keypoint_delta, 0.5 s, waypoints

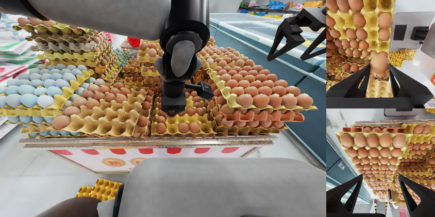R 342 107 296, 2 95 30, -100 1 1, 89. L 26 263 247, -1 99 14, -1 14 -99, 45. Base. Camera 487, -1 73 69, 100 1 0

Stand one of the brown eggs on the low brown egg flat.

R500500500496500500505500500 L503542498501498501501501492 B500500500
